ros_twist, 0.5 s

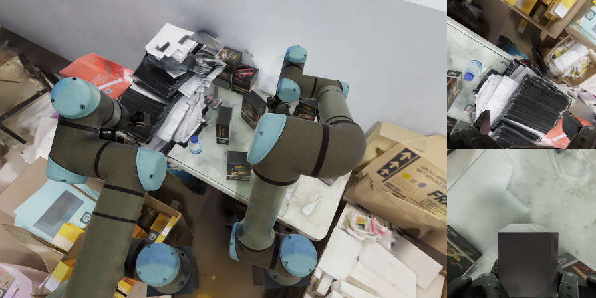R 608 -274 133, 0 0 -100, -16 99 0, 60. L 370 279 409, 46 2 -89, -1 100 2, 87. Camera -103 23 1041, 50 -3 -86, -6 -100 0

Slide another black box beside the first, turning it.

right_twist: {linear: {x: 0.043, y: -0.010, z: 0.000}, angular: {x: 0.00, y: 0.00, z: 0.53}}
right_gripper: {position: 0.060}
left_twist: {linear: {x: 0.000, y: 0.000, z: 0.000}, angular: {x: 0.00, y: 0.00, z: 0.00}}
left_gripper: {position: 0.087}
